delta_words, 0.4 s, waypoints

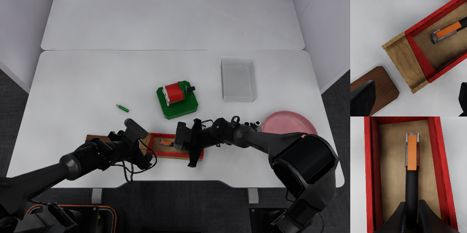R 28 829 255, -50 87 7, 15 0 99, 12. L -118 777 231, 29 90 33, 76 -1 -64, 86. Camera 876, 0 91 41, 100 0 0

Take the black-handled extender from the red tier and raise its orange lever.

R right 1 up 42 away 3 tipaway 1 tipright 1 close 12 L right 0 tipaway 0 open 1
